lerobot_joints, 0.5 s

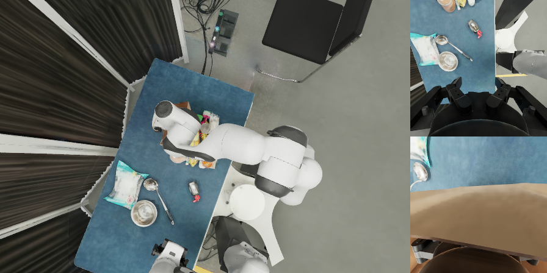R joints 8 13 -7 -123 10 128 -68, 527 -226 150, -14 10 -98, 28 -95 -14, 57. L joints 0 -40 -1 -153 0 113 46, 332 245 309, -1 1 -100, -100 3 1, 85. Camera 362 -160 1422, 3 -7 -100, -91 -40 0
{"right_j1.pos": 7.6, "right_j2.pos": 13.0, "right_j3.pos": -7.3, "right_j4.pos": -123.3, "right_j5.pos": 9.6, "right_j6.pos": 127.8, "right_j7.pos": -67.7, "right_grip.pos": 67, "left_j1.pos": 0.2, "left_j2.pos": -39.7, "left_j3.pos": -1.0, "left_j4.pos": -153.3, "left_j5.pos": -0.4, "left_j6.pos": 113.0, "left_j7.pos": 46.0, "left_grip.pos": 100}

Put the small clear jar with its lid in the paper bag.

{"right_j1.pos": 7.6, "right_j2.pos": 12.0, "right_j3.pos": -7.3, "right_j4.pos": -123.1, "right_j5.pos": 8.9, "right_j6.pos": 127.0, "right_j7.pos": -67.2, "right_grip.pos": 68, "left_j1.pos": 0.2, "left_j2.pos": -39.7, "left_j3.pos": -1.0, "left_j4.pos": -153.3, "left_j5.pos": -0.4, "left_j6.pos": 113.0, "left_j7.pos": 46.0, "left_grip.pos": 100}
